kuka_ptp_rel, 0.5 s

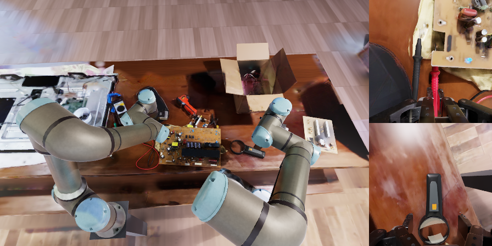R joints 52 -113 138 -116 -90 -104, 310 -406 136, 0 -1 -100, -92 39 0, 69. L joints 52 -70 119 -140 -90 -123, 480 127 14, 0 0 -100, -100 7 0, 9. Camera -117 -25 1084, 50 -2 -86, -5 -100 -1

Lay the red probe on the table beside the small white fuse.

R: GRIP(69.8)
L: PTP_REL {A1 3.76, A2 -5.53, A3 4.28, A4 1.43, A5 0.25, A6 -0.71}
L: GRIP(0.0)
